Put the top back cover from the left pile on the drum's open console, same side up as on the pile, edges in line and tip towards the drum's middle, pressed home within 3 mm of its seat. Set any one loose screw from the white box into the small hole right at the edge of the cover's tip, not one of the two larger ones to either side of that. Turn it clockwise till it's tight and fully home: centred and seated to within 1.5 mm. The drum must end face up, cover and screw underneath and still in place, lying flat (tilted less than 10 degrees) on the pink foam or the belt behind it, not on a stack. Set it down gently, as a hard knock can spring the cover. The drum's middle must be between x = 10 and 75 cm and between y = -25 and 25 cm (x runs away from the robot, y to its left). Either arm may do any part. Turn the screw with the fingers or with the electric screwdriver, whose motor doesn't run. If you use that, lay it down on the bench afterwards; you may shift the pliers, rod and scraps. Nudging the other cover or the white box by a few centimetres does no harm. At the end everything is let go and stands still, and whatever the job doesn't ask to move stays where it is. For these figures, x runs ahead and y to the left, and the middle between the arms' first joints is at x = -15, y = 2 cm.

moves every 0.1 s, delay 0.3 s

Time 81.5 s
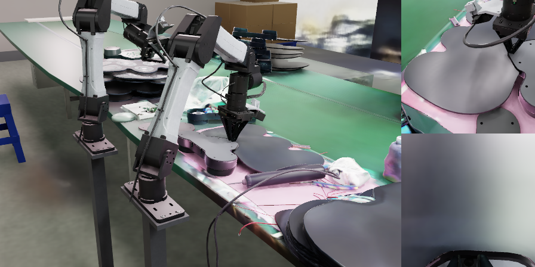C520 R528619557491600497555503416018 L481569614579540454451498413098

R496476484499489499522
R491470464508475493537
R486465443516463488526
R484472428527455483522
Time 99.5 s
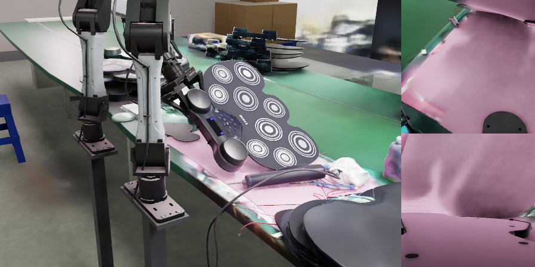C520 R498591546553584489550479584088 L481569614579540454451498413098

R475544478474495518490
R474547474473494519490
R474546471472493520490
R475539470473493519490
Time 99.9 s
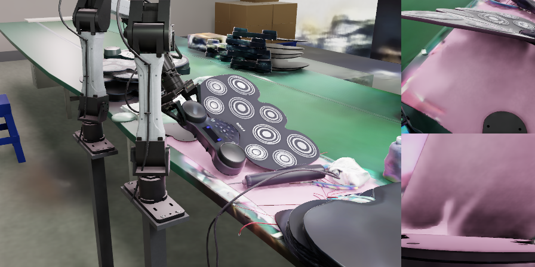C520 R496600551549586486550485585088 L481569614579540454451498413098

R475540467472493520490
R475538465472494520490
R476537465473494520490
R476536464472495518490
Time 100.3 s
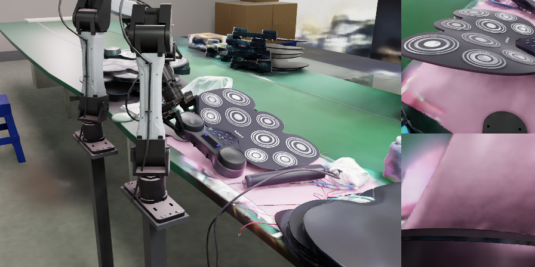C520 R494609553544588482549493587087 L481569614579540454451498413098

R478532463472495515490
R479529462473495514490
R481526462473496512490
R482521462475497512490
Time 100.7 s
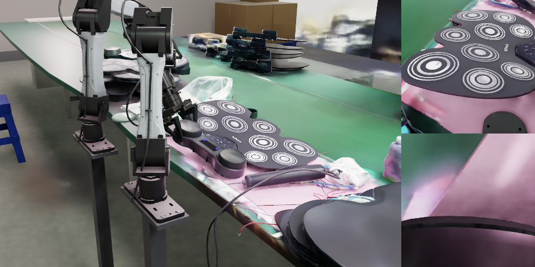C520 R492614553541588478548500588087 L481569614579540454451498413098

R483521462475497511490
R484520461474496509490
R484520460473496508490
R485518460473496508490
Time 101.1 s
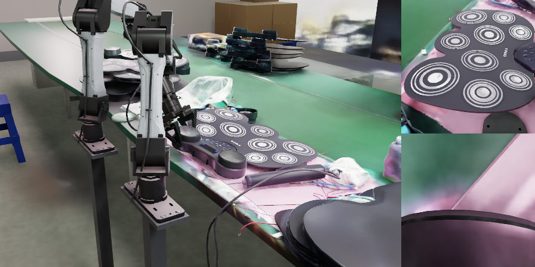C520 R492618553541588475547503588087 L481569614579540454451498413098

R485514460474497509490
R486510460475497509490
R486508460476497509490
R486508460476497509490
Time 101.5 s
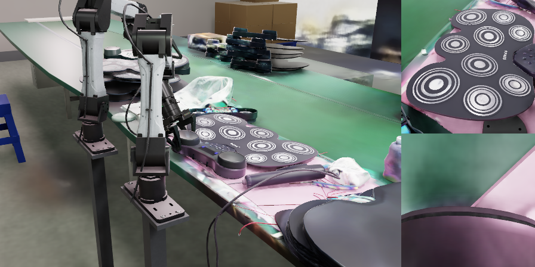C520 R491622553542587473547505588087 L481569614579540454451498413098

R486508460476497509490
R486507460476497509490
R487503461478497510490
R487498463479498510490
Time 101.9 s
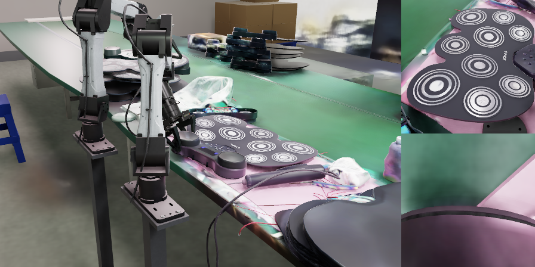C520 R491623553542586472547506588087 L481569614579540454451498413098

R487496464481499510490
R488496466482500509490
R488495467483500509490
R488495468483501509490
